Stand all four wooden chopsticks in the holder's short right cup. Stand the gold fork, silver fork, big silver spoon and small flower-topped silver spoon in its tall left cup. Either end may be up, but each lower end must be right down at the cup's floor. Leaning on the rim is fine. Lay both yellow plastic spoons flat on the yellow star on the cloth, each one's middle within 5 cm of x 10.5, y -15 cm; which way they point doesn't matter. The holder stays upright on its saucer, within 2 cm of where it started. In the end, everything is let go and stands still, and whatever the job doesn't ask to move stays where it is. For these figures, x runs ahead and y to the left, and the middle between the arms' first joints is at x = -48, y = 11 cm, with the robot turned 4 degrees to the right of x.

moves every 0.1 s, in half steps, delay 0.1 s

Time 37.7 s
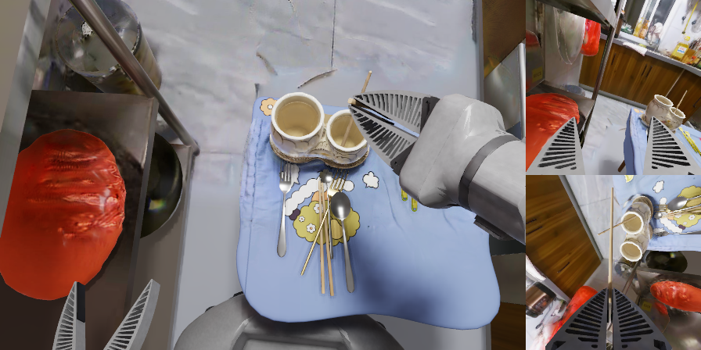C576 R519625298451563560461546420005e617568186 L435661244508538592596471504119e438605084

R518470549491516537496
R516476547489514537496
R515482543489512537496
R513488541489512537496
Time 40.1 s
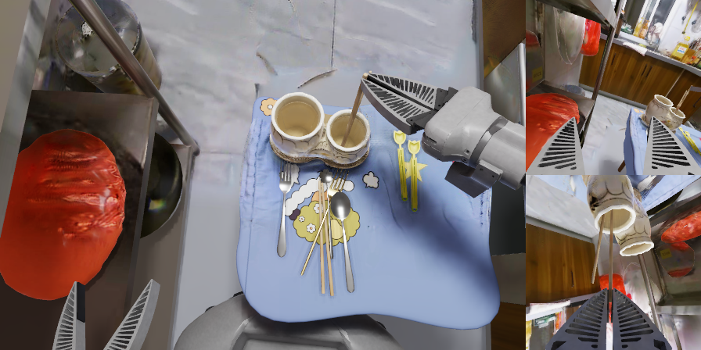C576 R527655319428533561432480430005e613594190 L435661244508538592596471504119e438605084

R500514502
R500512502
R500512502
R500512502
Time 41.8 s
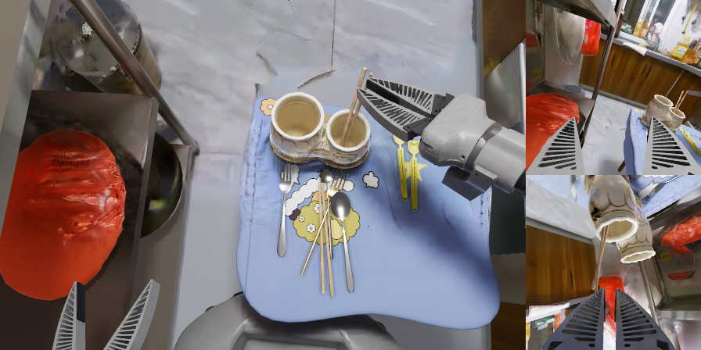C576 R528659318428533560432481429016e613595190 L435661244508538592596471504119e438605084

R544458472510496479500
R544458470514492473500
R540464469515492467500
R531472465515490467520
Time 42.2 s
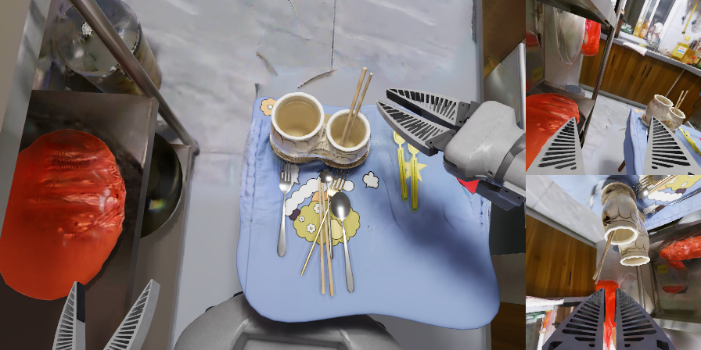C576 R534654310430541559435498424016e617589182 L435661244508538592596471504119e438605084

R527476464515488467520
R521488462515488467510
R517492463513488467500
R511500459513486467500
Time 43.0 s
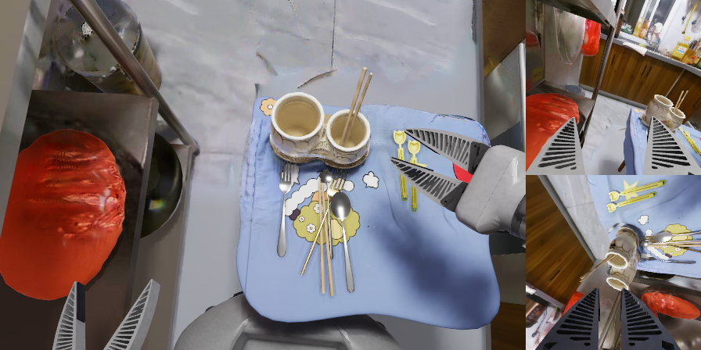C576 R538656292443561555464541416035e621585168 L435661244508538592596471504119e438605084

R490518457514482469500
R487508467514480469500
R486500477516480469500
R483526459512478469500
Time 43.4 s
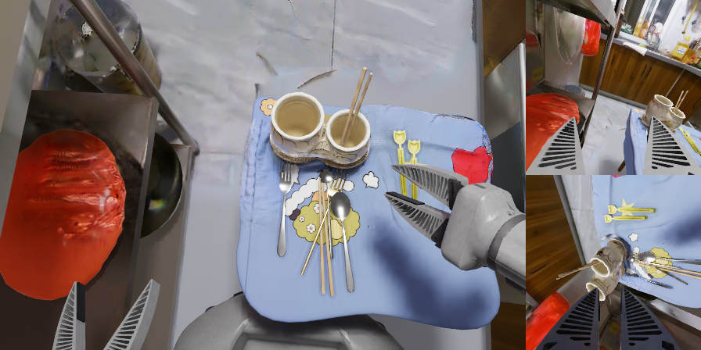C576 R536662282449569552484552416035e621583165 L435661244508538592596471504119e438605084

R480536453510478469500
R478540454508478469500
R476544450506478469500
R474548452504476470500e495434569
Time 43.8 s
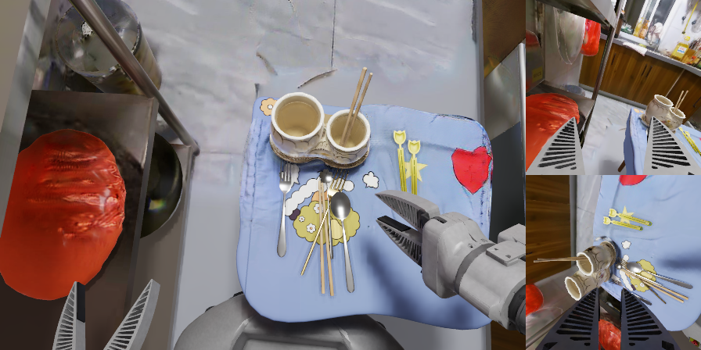C576 R532672271459577549514558420035e621581168 L435661244508538592596471504119e438605084

R476528472510474469500
R476526476509472467500
R475538464508472469500e462442607
R475546458504472470500e451450610
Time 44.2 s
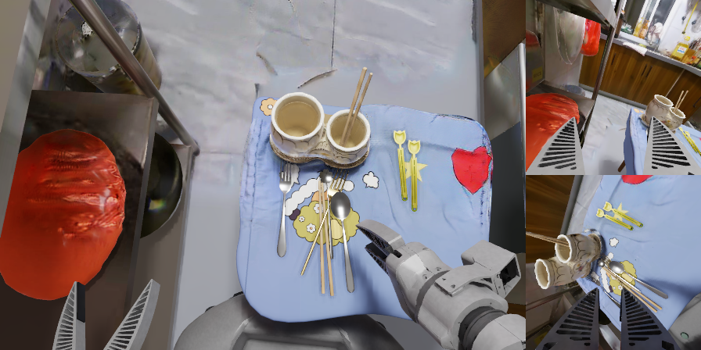C576 R527680263467583545540556427035e618570184 L435661244508538592596471504119e438605084

R476550456501472468500
R475548458500470470500
R474550456498470472500e416476599
R477544466500470472500e403470596
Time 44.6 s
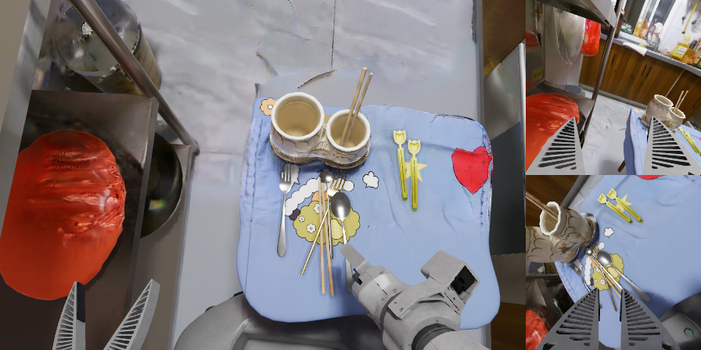C576 R522690254477589540565545438035e606564204 L435661244508538592596471504119e438605084

R480540474502468472500
R482540473498468474500
R482540475496468474500e391476561
R478534480496466476500e380466554
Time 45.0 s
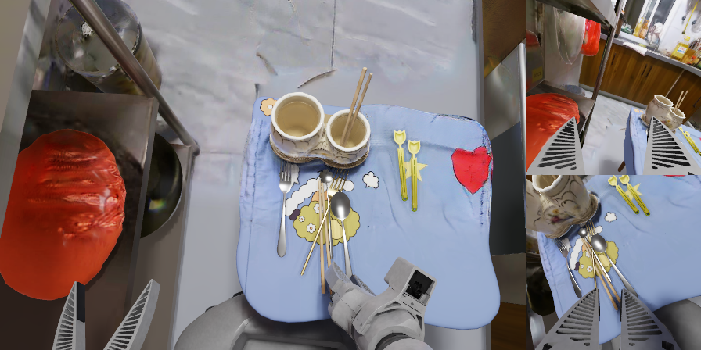C576 R519698249485592536582532452035e590561219 L435661244508538592596471504119e438605084

R479526486498466478500
R491514493499480486500
R492514495499480486500e425472514
R492516497497476486500e409466511
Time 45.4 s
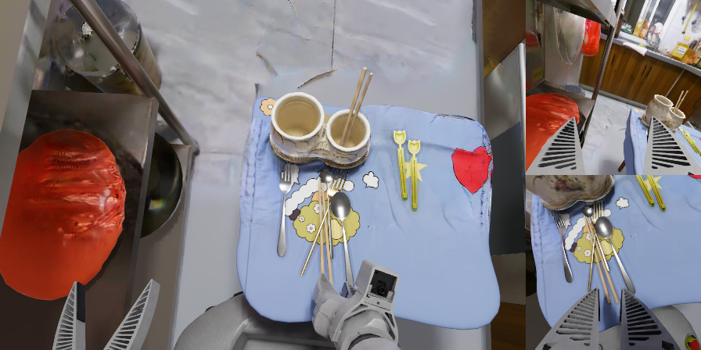C576 R516705244492595531593518469035e572557227 L435661244508538592596471504119e438605084

R492512499499478488500
R496508502499480488500
R498508500497480488500e434476497
R496506504499482490500e431474495
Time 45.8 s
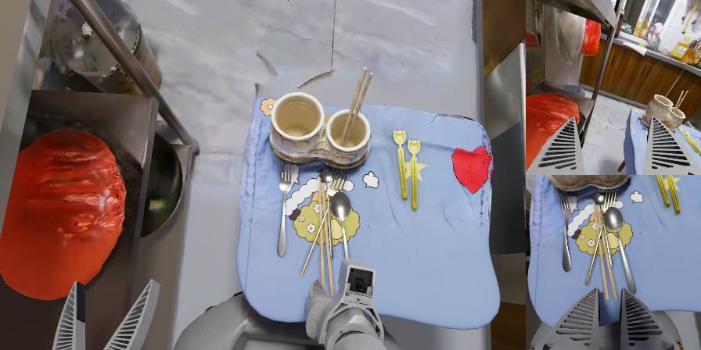C576 R515709242496596527599508485035e556552228 L435661244508538592596471504119e438605084

R496504506499484492500
R500506506499484492500
R501506508501484492500
R500506506501486492500
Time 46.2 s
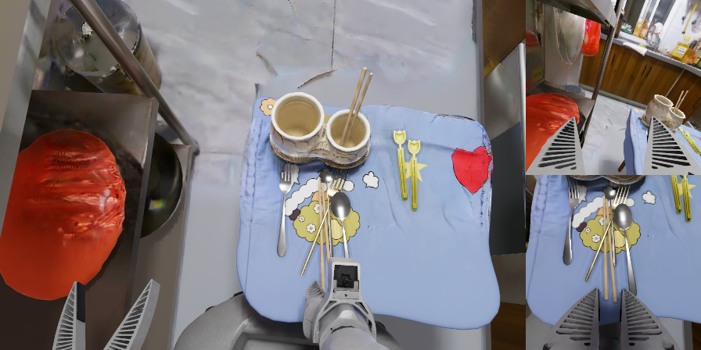C576 R514711242499597525600502497035e547549228 L435661244508538592596471504119e438605084

R500502506500494496500
R500498504
R500496504e492494497
R500496506e492494497
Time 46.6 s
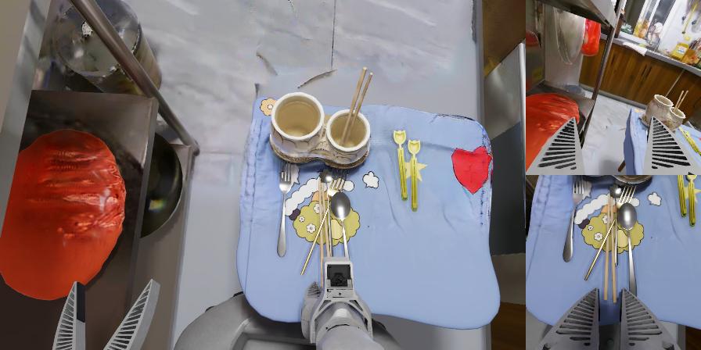C576 R514712242500597525600499502035e545550228 L435661244508538592596471504119e438605084

R500496506
R500498504
hold
hold
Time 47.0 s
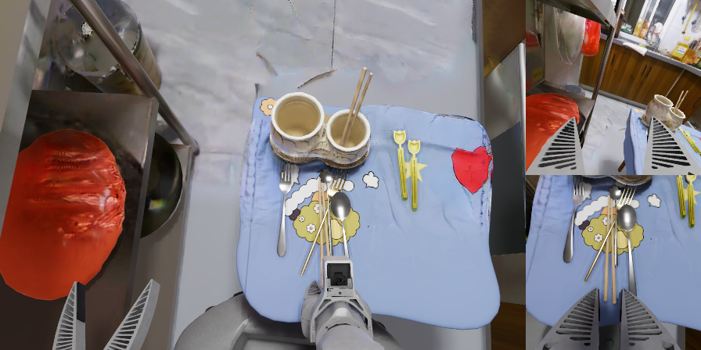C576 R514711243501597525600499502035e544549227 L435661244508538592596471504119e438605084

hold
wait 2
R500506500
R500510500
R500514498
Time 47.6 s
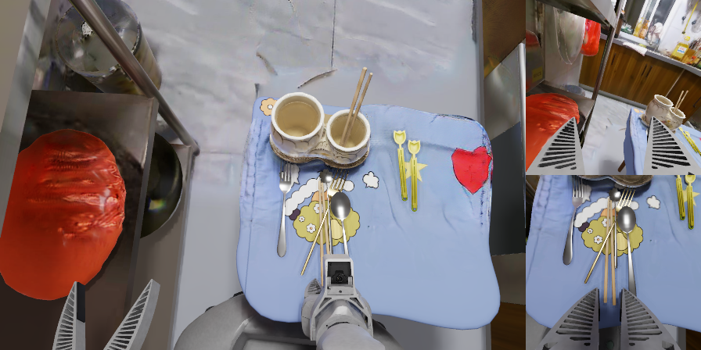C576 R514711243501597526600499502035e543549227 L435661244508538592596471504119e438605084

R500514496
R498514496
R498514496
R498512498
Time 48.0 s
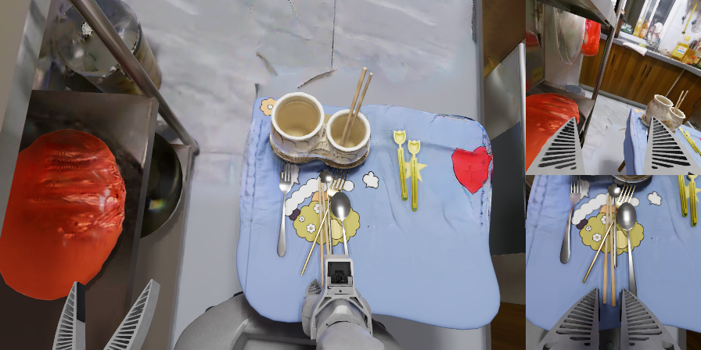C576 R515714243501597525600499501035e543551228 L435661244508538592596471504119e438605084

R498508498
R498504500
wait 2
R498502498
hold
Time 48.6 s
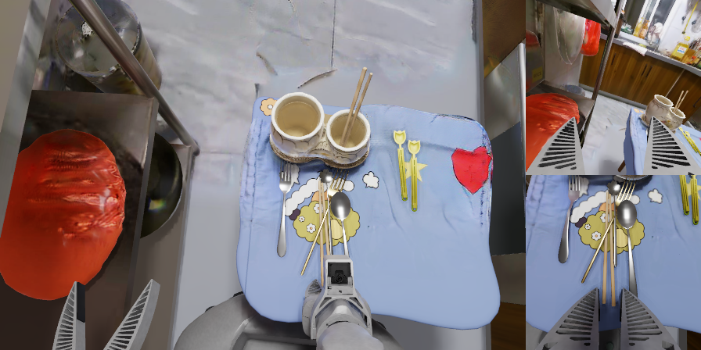C576 R515715243501597525600499501035e543552228 L435661244508538592596471504119e438605084

R498502498
R498504498
hold
hold
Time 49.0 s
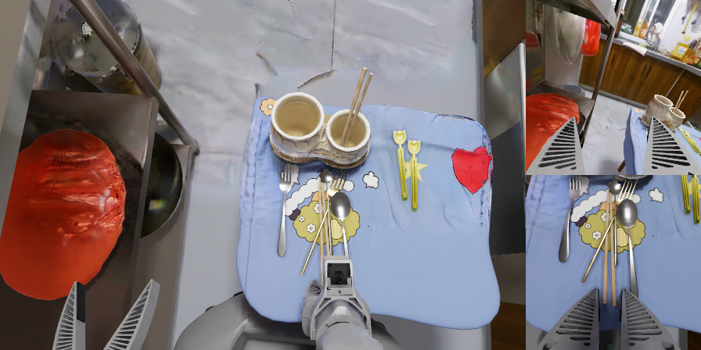C576 R514715243501597525600499501035e543553228 L435661244508538592596471504119e438605084

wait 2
R500498502
hold
R500498502500498500465
R500498502500498500465
R500498500500500500486
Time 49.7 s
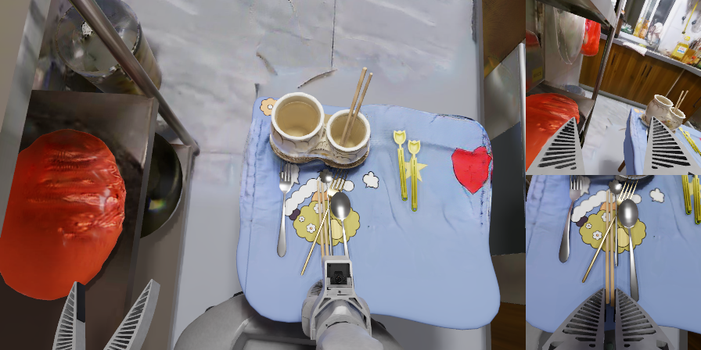C576 R514715243500597525600499502012e543553228 L435661244508538592596471504119e438605084

R500498500500500500492
R500498500500500500492
R500498500500500500492
R501500488
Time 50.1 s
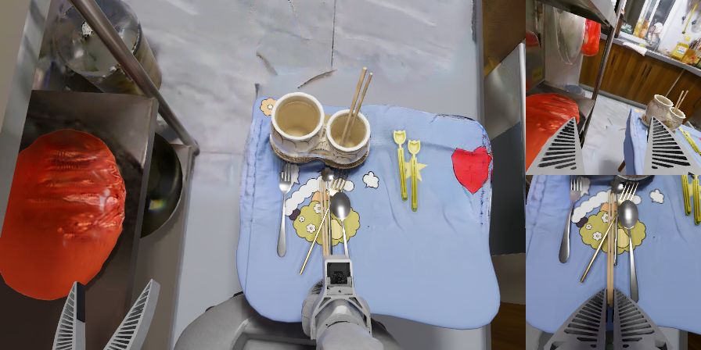C576 R514715243500597525600499502009e543552228 L435661244508538592596471504119e438605084

R500502476498500500492
R500500456
R503500436498500500492
R502502448
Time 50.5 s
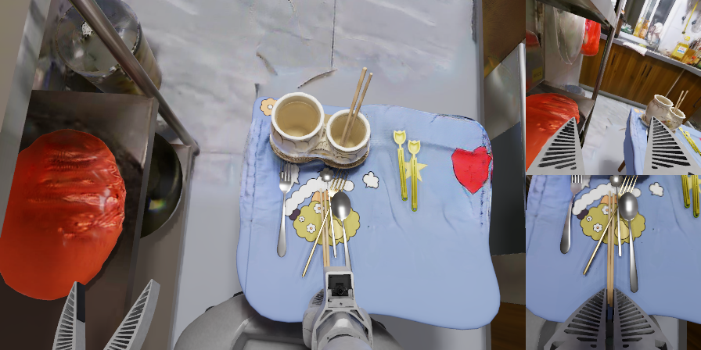C576 R515714237500597525600499502009e542553228 L435661244508538592596471504119e438605084

R502500446
R503498432498500500492
R503500434
R503498444496500500492
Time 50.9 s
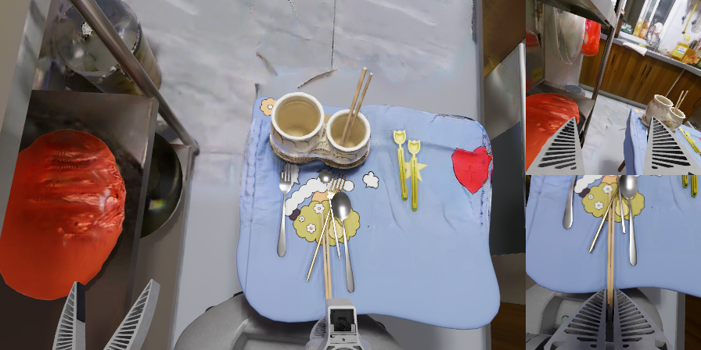C576 R515714227500597524600499503009e541555228 L435661244508538592596471504119e438605084

R502496448
R502494454
R502498470
R503474482502502500492
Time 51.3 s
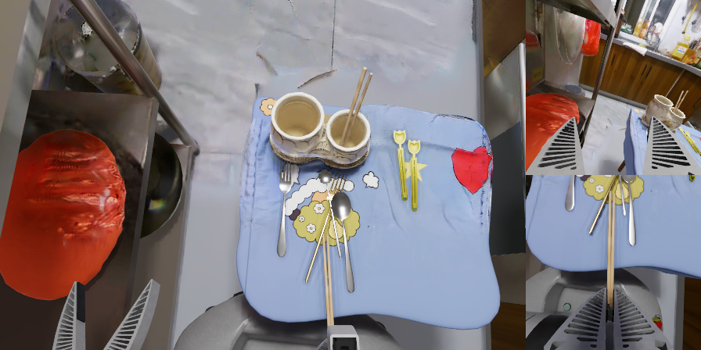C576 R516713216500597522600499503009e540557229 L435661244508538592596471504119e438605084

R501448486
R504460500
R505484510e510494501
R504496506e506506504
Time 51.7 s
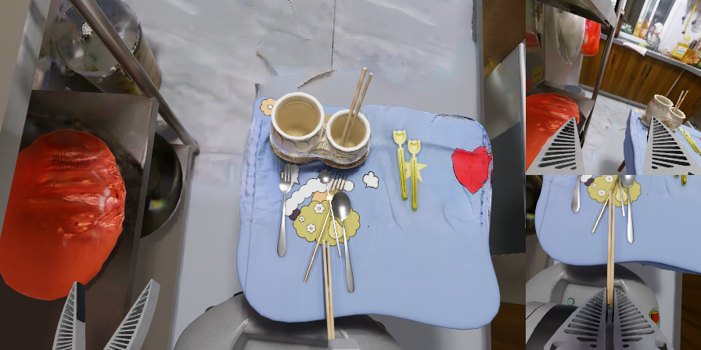C576 R515706213500597523600499503009e541553228 L435661244508538592596471504119e438605084

hold
hold
hold
R500480506504508504492
R501460512509516507492
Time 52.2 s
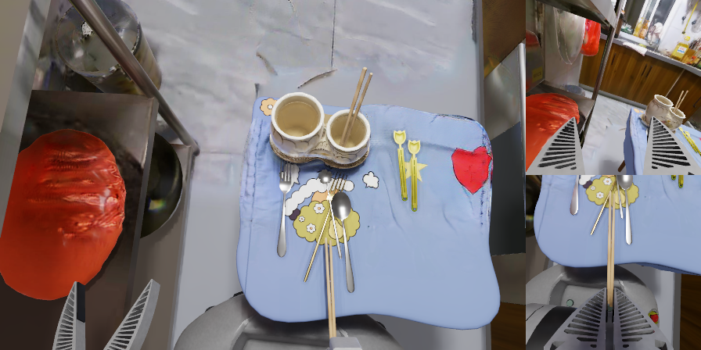C576 R516705214500597524600500501009e543553228 L435661244508538592596471504119e438605084

R502448520507528513492
R502444526505534518492
R503438536506536522492
R505436540506536522492
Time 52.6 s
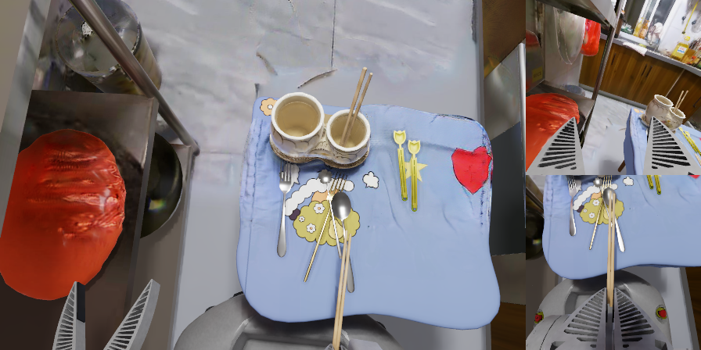C576 R516695218495596528598510483009e555551228 L435661244508538592596471504119e438605084

R506434546506536522492
R504434550508534523492e583452459
R504432556506534526492e582442445
R502430554504532526492
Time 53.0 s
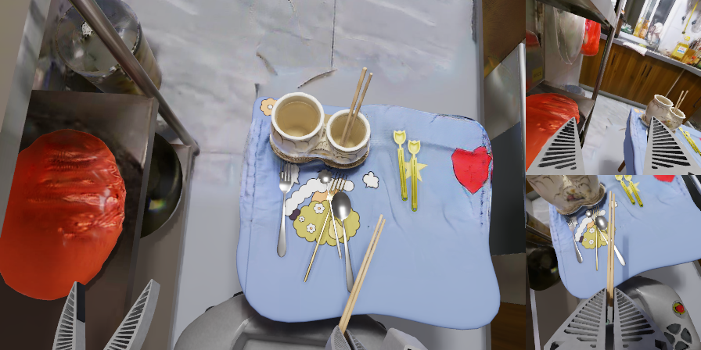C576 R516684225489594533590524463010e572545223 L435661244508538592596471504119e438605084

R501426560504532526492
R501428560502532528492
R501426564502532530492
R498422572502530530492e570464400
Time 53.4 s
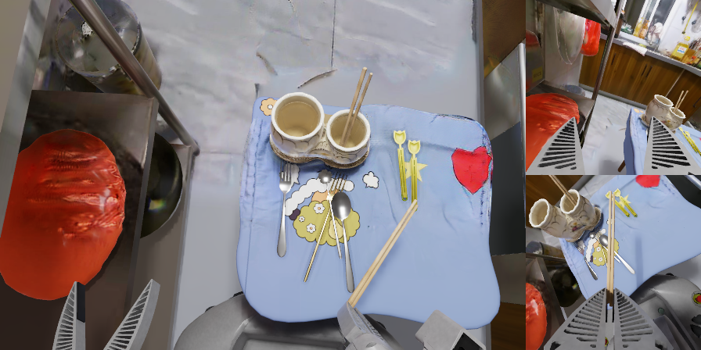C576 R518670237480590538571541442010e592534205 L435661244508538592596471504119e438605084

R496420577502528530492e561476405
R498420576502528530492
R500424576501528532492
R500426576499528532492
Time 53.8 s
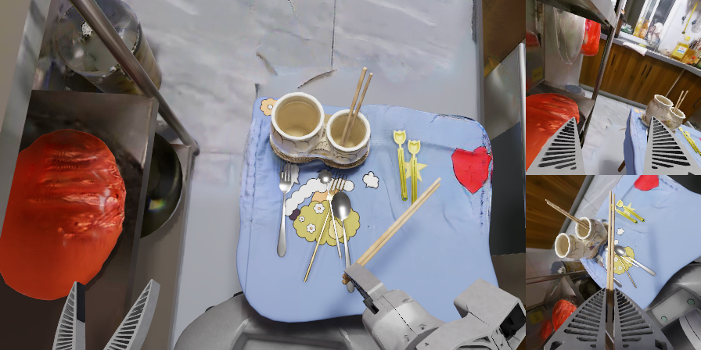C576 R519656251470585543548553430010e605532188 L435661244508538592596471504119e438605084

R500426576497528532492
R502428574497528532492
R504432574495526533492e539564463
R504436572495524533492e536574473
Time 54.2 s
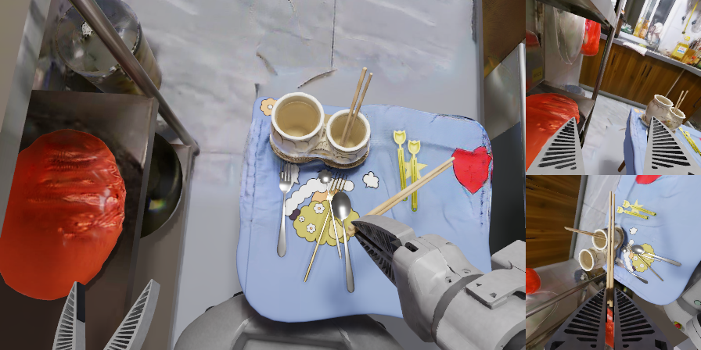C576 R520644264462580547525558422010e613537178 L435661244508538592596471504119e438605084

R502440572493526535492
R503448566491524535492
R505454566491522535492e512548501
R505456566491522535492e507542507
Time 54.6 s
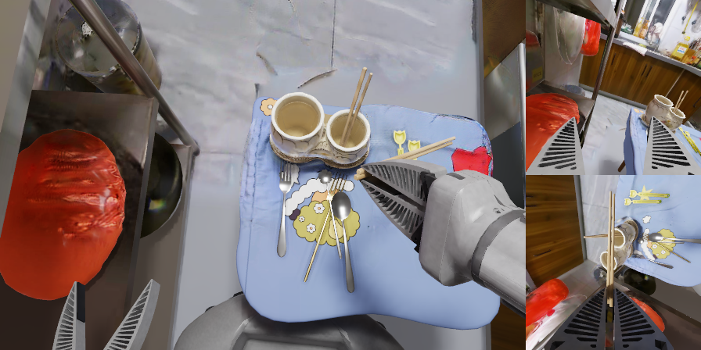C576 R522629280452571552494556417010e618549175 L435661244508538592596471504119e438605084

R505466562489524535492
R505468560489522533492
R507472560487520533492
R507476560487520533492
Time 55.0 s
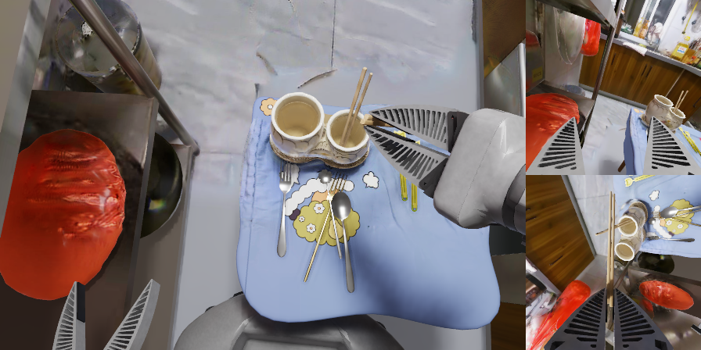C576 R523622291446564554471547416010e618554177 L435661244508538592596471504119e438605084

R506486554487518533492
R504490552487518533492
R504496550487516535492
R506500546487516533492
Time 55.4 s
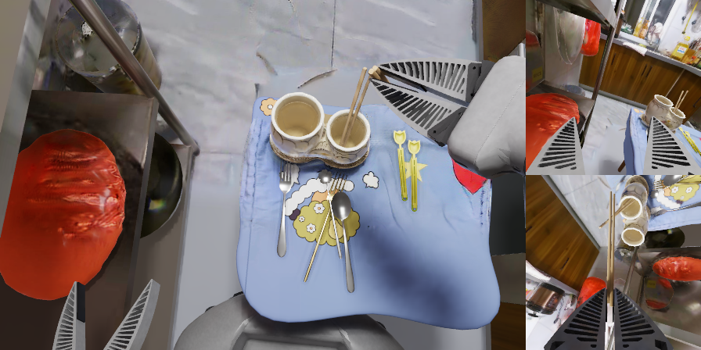C576 R524617304438554557448527419010e618558181 L435661244508538592596471504119e438605084

R505512540485516533492
R503514538485514535492
R503526532485514535492
R502534528485512535492
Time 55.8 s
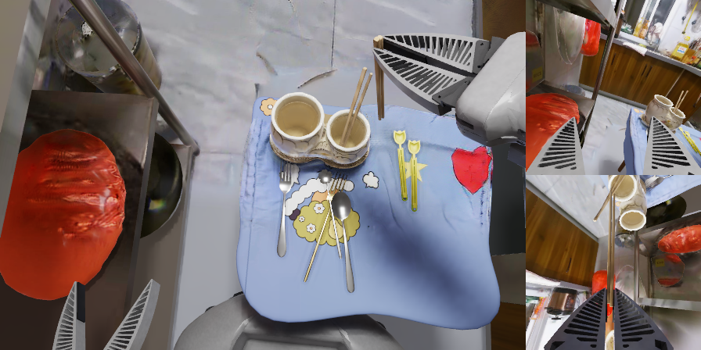C576 R526618313432544559436504423010e617563185 L435661244508538592596471504119e438605084

R502546520486510529492
R503554518488508523492
R501564508493504513492
R500574504
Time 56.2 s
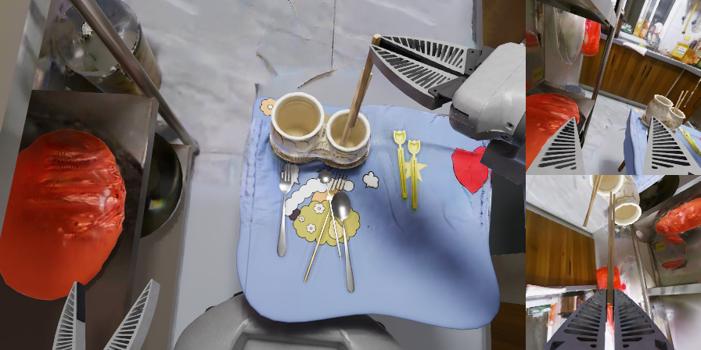C576 R526627316429536560432485428010e616570188 L435661244508538592596471504119e438605084

R500548502
R502550500e497530508
R502564502
R504560500
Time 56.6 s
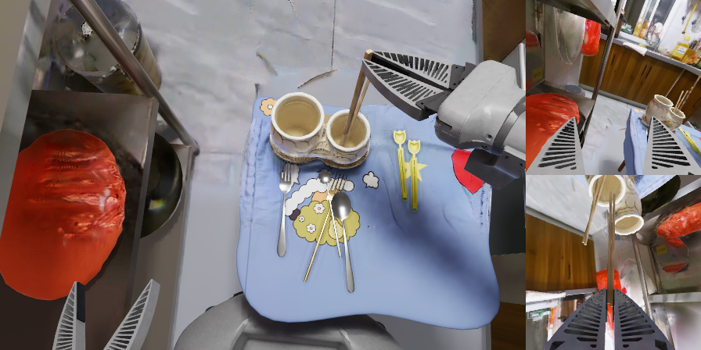C576 R526637317428535560432484428010e615575190 L435661244508538592596471504119e438605084

R500556500
R500554504
R500554502
R500530500
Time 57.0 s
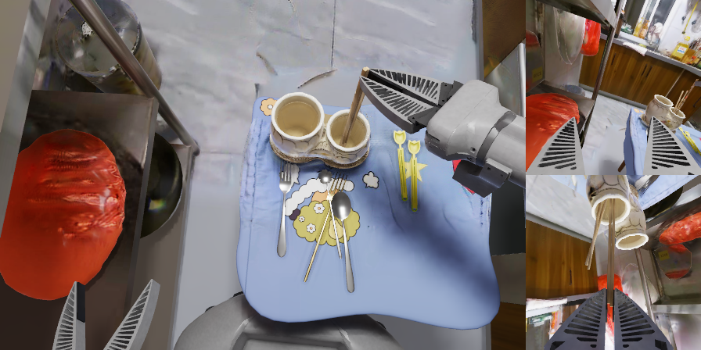C576 R526649317429536560432484429010e614579193 L435661244508538592596471504119e438605084

R498524500
R498524502
R498524500
R498520500
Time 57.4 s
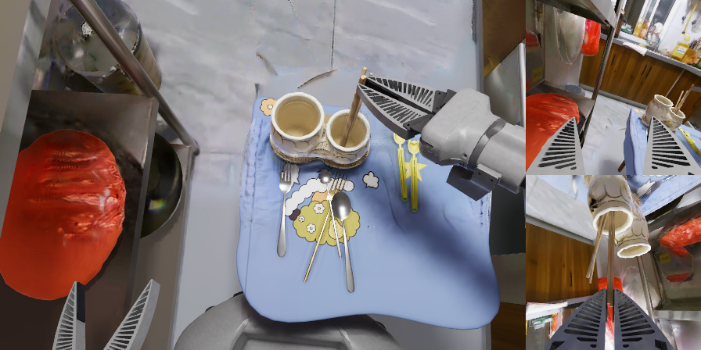C576 R526654317429536560432484429010e613582194 L435661244508538592596471504119e438605084

R498514502
R498512502
R500510502
R500510502
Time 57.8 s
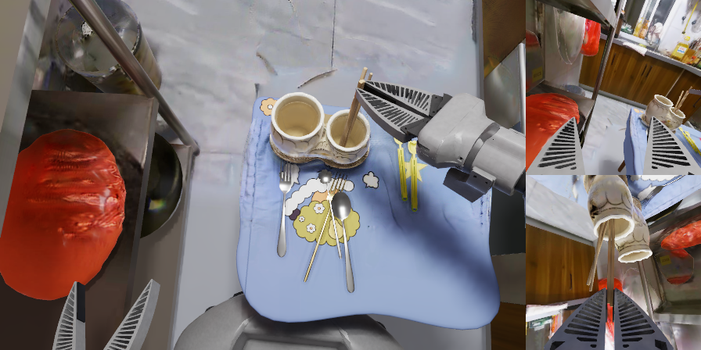C576 R526658317429536560432484429010e613584195 L435661244508538592596471504119e438605084

R498510502
R498508502
Re500514498
Re500510496
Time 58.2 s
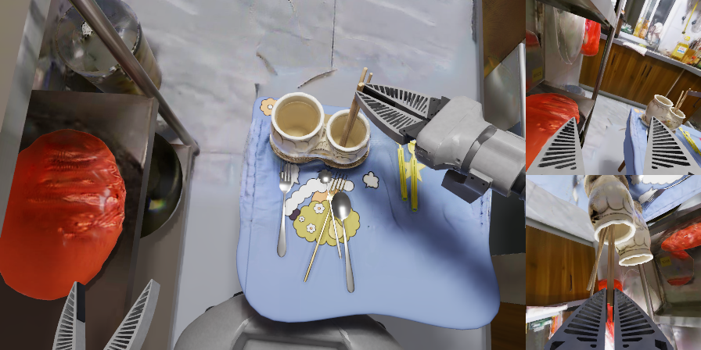C576 R526659317428535560432484428010e612585195 L435661244508538592596471504119e438605084

R506510496
R504508496
R502506498
hold
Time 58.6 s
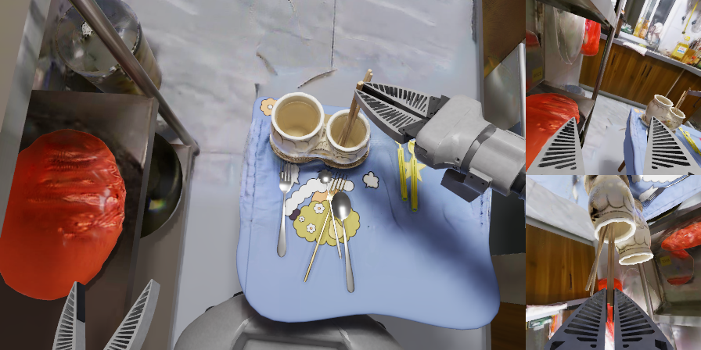C576 R526659317428535560432484429010e612586195 L435661244508538592596471504119e438605084

hold
hold
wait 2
R500500500500500500516
R500500500500500500516
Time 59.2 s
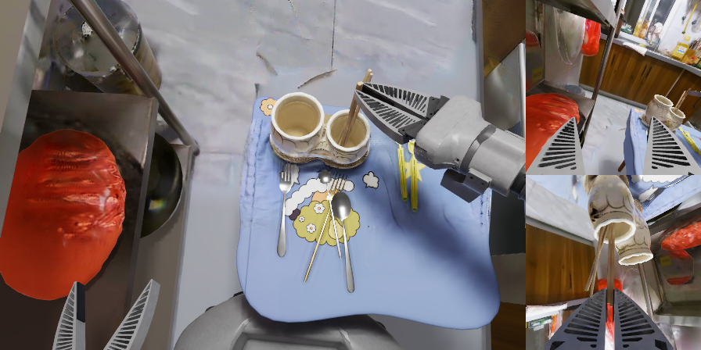C576 R526659317428535560432484429010e612586195 L435661244508538592596471504119e438605084

R509492493498502498514
R519484486
R530464479495508490500
R540456471491514483500
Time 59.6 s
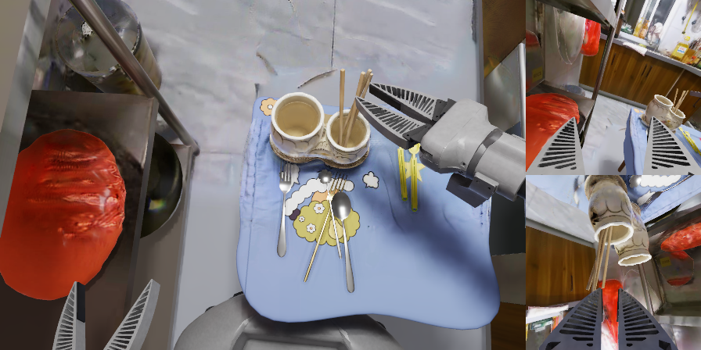C576 R529659314430539561430484430025e614584192 L435661244508538592596471504119e438605084

R529458458488516481500
R518478444486518479500
R506488451489514485500
R498496452491510487500
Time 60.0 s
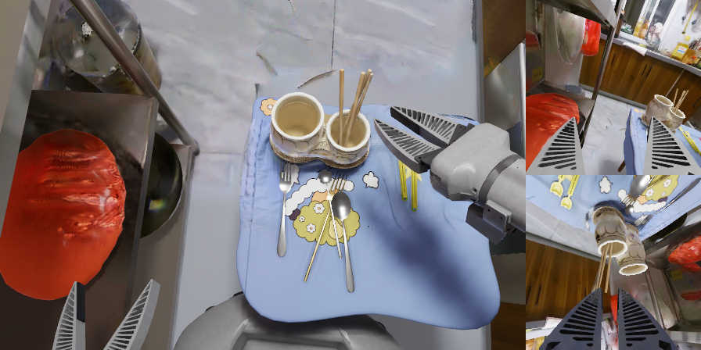C576 R534657304444554563421488440025e619576181 L435661244508538592596471504119e438605084

R497512442487512487500
R495516434485514487500
R495508458491508491500
R490514457489508493500
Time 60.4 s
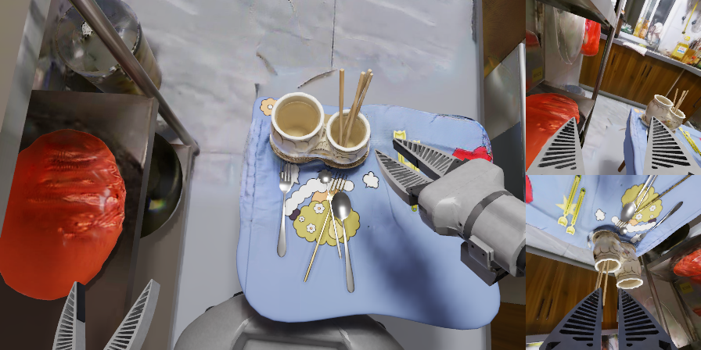C576 R534660293456565562415491448025e620574177 L435661244508538592596471504119e438605084

R492526445485512489500
R485532433483510487500e494474523
R486520455489506491500e494474523
R485516463491506493500
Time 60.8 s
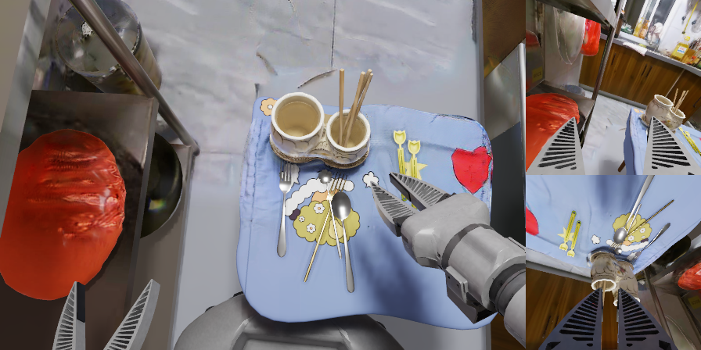C576 R534666282466574558410493456025e619572179 L435661244508538592596471504119e438605084

R486528453485512491500
R481540439481512489500
R483528457487506493500
R485534457488508495500
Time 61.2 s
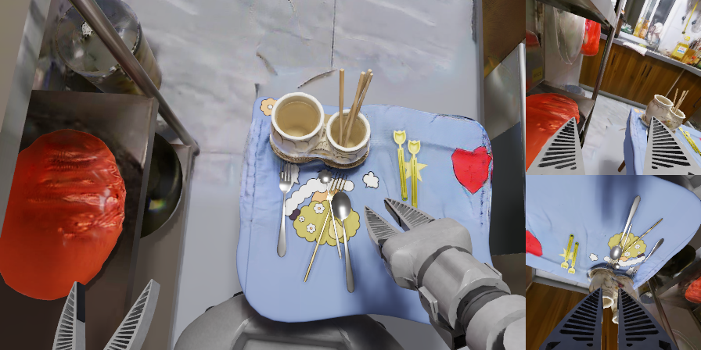C576 R532672273476581553407496463025e617568187 L435661244508538592596471504119e438605084

R486542451483512493500
R481550441479512492500
R485536459485508493500
R485540461486508495500
